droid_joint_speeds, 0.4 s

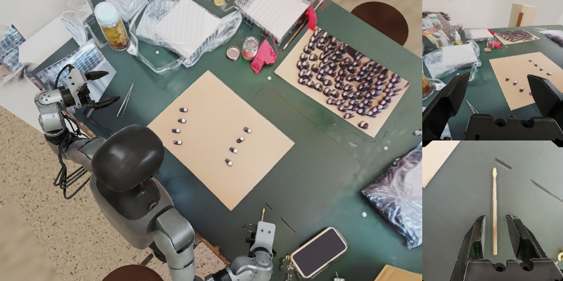R joints 16 -40 -33 -15 3 32 68, 168 -316 12, 49 28 -82, 51 -86 1, 28. L joints 7 44 98 -47 -35 87 -82, 155 282 227, 90 -34 -26, -34 -94 4, 82. Camera 39 -219 1113, 21 20 -96, 69 -73 0

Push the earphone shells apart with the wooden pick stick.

[0.23, -0.30, -0.62, -0.43, 0.27, 0.51, 0.39, 0.64, 0.00, 0.00, 0.00, 0.00, 0.00, 0.00, 0.00, 0.00]
